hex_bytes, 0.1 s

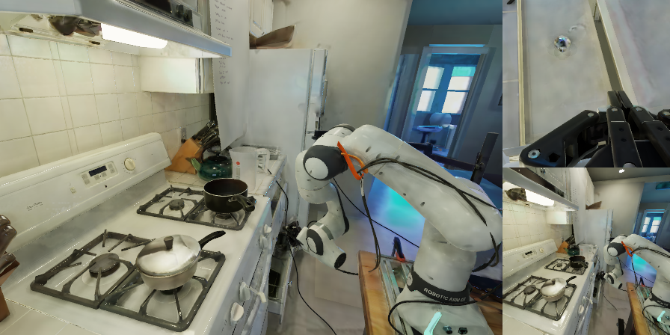R 199 682 1042, -49 17 86, 2 98 -18, 0. Camera 520, 1 33 94, 100 -4 0

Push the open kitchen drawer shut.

86D82D8847F37DF7D4FE5
